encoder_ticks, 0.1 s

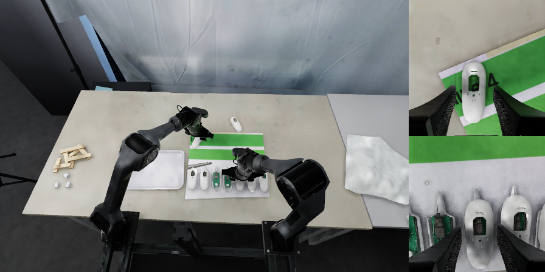R joints 33 96 -36 -8 28 41, 228 -169 31, 16 0 -99, -2 -100 0, 46. L joints -35 134 -102 1 51 -11, 430 19 36, 23 -10 -97, -39 -92 0, 51. Camera -164 -47 931, 55 4 -83, 5 -100 -1
2428,3145,1636,1962,2363,2512,46,1644,3573,883,2063,2626,1922,51

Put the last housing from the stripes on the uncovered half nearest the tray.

2428,3145,1636,1962,2363,2512,51,1642,3609,868,2069,2629,1917,52
